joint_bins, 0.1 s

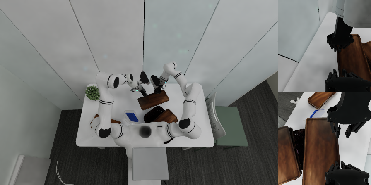R joints 71 89 -109 -53 -102 -98 104, 384 -109 212, -10 24 -97, 93 36 -1, 6. L joints -128 -74 37 -89 -29 -25 74, 359 -20 247, 15 -39 -91, -94 -35 0, 18. Camera -186 23 1305, 46 1 -89, -1 -100 -2

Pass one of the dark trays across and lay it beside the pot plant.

130 128 128 132 128 129 127 0 128 128 128 128 128 128 128 74
